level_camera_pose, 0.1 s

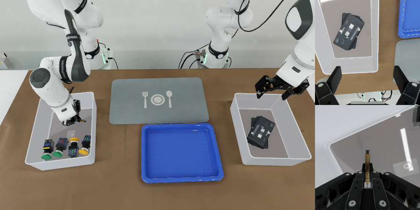R -367 836 511, 4 99 14, -24 15 -96, 10. L 418 572 449, -1 100 10, -100 -2 7, 88. Camera 853, 2 81 58, 100 -2 0
R408709378504599514476515404010 L605643362499600510400498507088

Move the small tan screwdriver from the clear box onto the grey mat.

R408708378504599514476514404000
